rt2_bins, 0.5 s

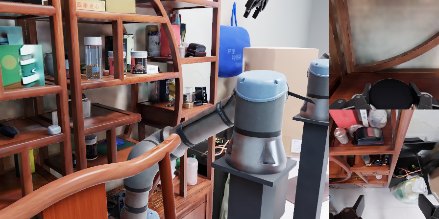R 374 -375 415, 49 -2 -87, -3 -100 1, 88. L 696 293 -424, 98 0 -22, 0 -100 0, 67. Camera -292 985 311, 65 -73 -23, -75 -67 0

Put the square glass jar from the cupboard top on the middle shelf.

0 128 128 128 128 128 128 0 128 128 128 128 128 128 177
